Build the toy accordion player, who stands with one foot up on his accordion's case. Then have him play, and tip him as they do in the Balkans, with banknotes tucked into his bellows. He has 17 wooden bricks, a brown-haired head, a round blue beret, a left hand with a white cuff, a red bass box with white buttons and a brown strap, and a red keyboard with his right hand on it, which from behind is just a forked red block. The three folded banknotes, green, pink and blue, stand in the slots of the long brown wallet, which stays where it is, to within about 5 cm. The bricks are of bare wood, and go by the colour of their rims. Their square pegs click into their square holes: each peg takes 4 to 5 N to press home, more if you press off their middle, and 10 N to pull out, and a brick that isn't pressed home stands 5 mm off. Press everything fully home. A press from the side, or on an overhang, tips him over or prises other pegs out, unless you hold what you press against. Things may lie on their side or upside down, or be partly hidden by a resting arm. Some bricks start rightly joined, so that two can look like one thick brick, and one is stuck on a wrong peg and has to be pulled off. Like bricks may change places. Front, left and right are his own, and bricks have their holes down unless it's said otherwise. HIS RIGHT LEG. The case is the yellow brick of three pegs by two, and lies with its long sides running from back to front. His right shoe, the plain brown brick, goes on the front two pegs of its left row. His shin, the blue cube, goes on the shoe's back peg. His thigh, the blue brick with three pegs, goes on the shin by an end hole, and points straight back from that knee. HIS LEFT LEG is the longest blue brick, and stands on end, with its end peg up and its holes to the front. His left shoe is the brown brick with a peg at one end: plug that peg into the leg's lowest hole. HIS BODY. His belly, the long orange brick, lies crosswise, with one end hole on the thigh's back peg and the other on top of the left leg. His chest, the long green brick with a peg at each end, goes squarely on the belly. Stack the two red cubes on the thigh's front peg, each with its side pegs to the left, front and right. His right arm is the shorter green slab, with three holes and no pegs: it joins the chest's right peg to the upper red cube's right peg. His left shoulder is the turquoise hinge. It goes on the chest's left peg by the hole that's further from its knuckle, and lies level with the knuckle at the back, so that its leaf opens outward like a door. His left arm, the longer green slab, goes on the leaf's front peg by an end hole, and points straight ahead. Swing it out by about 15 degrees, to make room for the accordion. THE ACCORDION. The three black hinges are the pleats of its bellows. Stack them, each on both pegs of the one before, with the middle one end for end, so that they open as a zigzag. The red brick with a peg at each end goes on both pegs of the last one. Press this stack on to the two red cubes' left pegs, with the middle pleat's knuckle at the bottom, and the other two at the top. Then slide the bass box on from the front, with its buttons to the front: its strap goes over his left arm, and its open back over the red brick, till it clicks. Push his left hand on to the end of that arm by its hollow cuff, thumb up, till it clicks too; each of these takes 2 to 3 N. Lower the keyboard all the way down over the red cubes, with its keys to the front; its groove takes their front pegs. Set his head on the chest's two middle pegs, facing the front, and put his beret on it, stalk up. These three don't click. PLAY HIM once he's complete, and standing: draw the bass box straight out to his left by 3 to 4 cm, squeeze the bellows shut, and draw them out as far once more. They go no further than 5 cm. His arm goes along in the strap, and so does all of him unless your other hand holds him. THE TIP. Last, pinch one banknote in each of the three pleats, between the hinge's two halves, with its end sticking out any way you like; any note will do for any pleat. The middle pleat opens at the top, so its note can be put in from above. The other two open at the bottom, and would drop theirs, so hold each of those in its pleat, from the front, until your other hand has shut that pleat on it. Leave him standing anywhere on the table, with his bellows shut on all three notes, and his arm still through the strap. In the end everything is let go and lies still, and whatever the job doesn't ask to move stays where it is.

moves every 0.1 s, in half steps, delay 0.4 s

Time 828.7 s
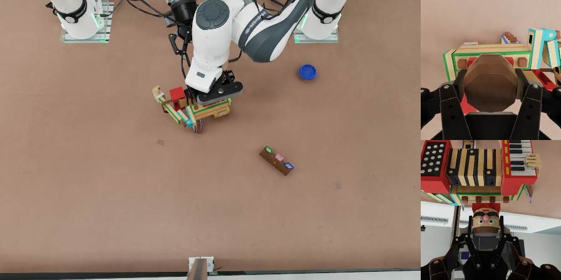C571 R499686371530550419594499534070e382597459 L504705354500600500405500469063e591613433

L499506499
L499504499
hold
hold
